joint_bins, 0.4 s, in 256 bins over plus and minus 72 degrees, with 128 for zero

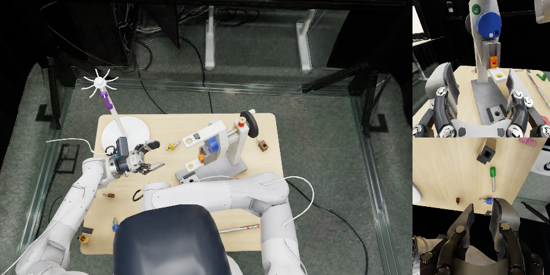R joints -18 -84 2 -105 156 -5 -87, 270 115 160, 10 19 -98, -99 -7 -12, 23. L joints 69 -58 -57 -76 70 -56 36, 452 83 260, 21 -95 24, -97 -23 -3, 73. Camera 17 -44 1255, 44 -3 -90, -1 -100 2

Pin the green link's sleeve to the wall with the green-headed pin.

126 94 113 173 137 143 133 44 121 139 142 134 129 126 147 146
